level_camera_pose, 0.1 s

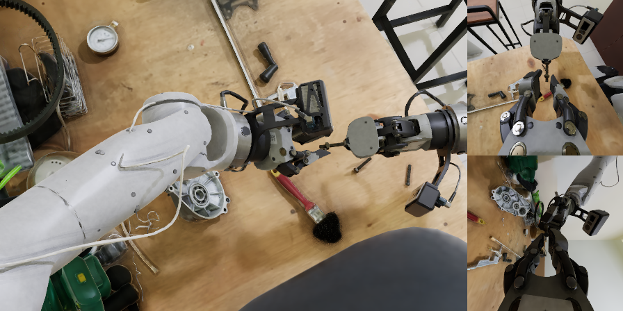R 177 795 233, -99 0 -14, 0 -100 0, 8. L 129 794 227, 83 54 12, 14 0 -99, 15. Camera 1017, 0 97 26, 100 0 0
R544699308401500486500400500008 L532699307583554512514500401015

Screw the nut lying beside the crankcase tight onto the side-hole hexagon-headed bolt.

R544699308401500486500400500000 L533698307573568510514500401014
